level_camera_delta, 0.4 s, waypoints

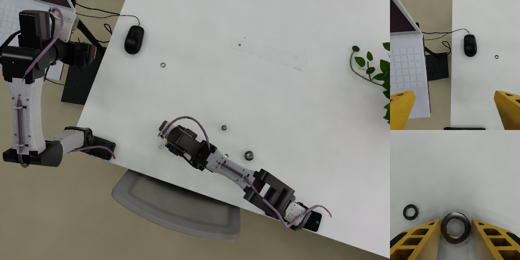R -78 1233 84, -48 82 31, 54 0 84, 35. L -347 932 331, 16 87 46, 95 0 -32, 94. Camera 1246, 0 100 9, 100 0 0

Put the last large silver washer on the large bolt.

R521401496500499501465 L500500500500500500500
